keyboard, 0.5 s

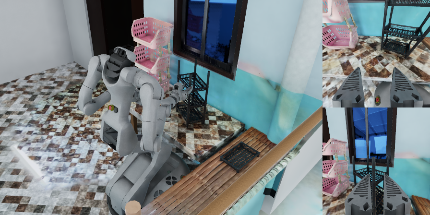R 196 1041 1791, 50 7 86, 86 0 -50, 49. L -101 1280 1912, 50 70 50, 71 0 -71, 119. Base. Camera 1469, 0 56 83, 100 0 0

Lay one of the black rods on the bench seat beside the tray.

R> a12 r15 w12 i1 L> x1
